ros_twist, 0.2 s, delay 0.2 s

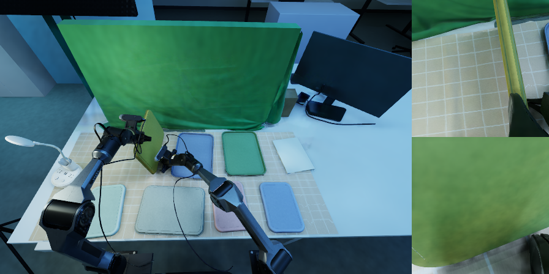R 470 195 13, 33 69 -64, 92 -39 6, 0. L 467 258 232, 62 1 -79, -9 -99 -8, 23. Camera -43 -36 870, 63 -2 -78, 0 -100 2

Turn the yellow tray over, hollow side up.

right_twist: {linear: {x: -0.004, y: 0.004, z: -0.003}, angular: {x: -0.01, y: -0.02, z: 0.05}}
right_gripper: {position: 0.000}
left_twist: {linear: {x: 0.000, y: -0.018, z: 0.008}, angular: {x: 0.03, y: 0.00, z: 0.02}}
left_gripper: {position: 0.018}
